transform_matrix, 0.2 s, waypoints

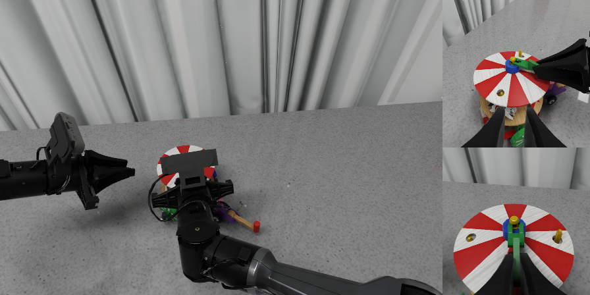R 380 -4 146, 88 11 -46, 11 -99 -1, 4. L 374 116 193, 37 -83 -42, -91 -41 0, 14. Camera 2 -30 654, 66 -7 -75, -10 -99 0
right matrix: 0.456 0.115 0.883 0.380 0.044 -0.993 0.106 -0.004 0.889 -0.010 -0.458 0.146; gripper: 0.004
left matrix: 0.177 -0.913 0.369 0.374 -0.386 -0.409 -0.827 0.116 0.905 0.004 -0.425 0.193; gripper: 0.014

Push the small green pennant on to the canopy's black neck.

right matrix: 0.512 0.112 0.852 0.386 0.048 -0.994 0.102 -0.004 0.858 -0.012 -0.514 0.149; gripper: 0.000
left matrix: 0.177 -0.913 0.368 0.374 -0.386 -0.409 -0.827 0.116 0.905 0.004 -0.425 0.193
